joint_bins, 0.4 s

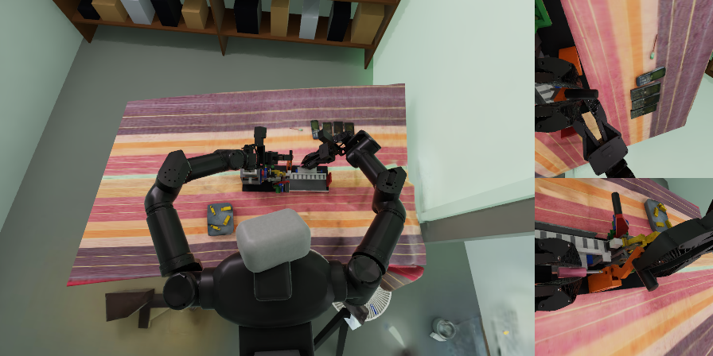R joints 111 -141 -84 -50 -51 -2 70, 491 -180 97, -13 72 -68, 97 -6 -25, 14. L joints 87 158 58 -84 144 10 2, 509 -111 170, 25 -73 -64, -35 -68 64, 15. Camera 66 0 1286, 30 0 -96, -5 -100 -2

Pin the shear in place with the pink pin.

128 128 128 128 128 128 128 0 131 130 127 132 127 127 126 0
